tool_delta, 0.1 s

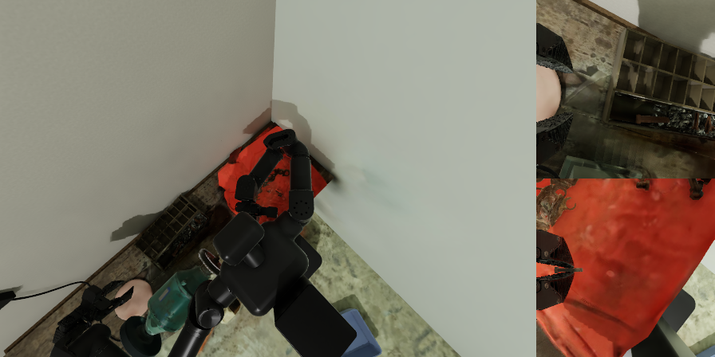R -47 1142 97, 15 99 -5, -12 -3 -99, 6. L -630 1054 -220, 18 91 37, 90 0 -44, 49. Camera 1218, 1 97 26, 100 -1 0

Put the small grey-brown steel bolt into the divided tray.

R446518462491501525494 L500500500500500500501
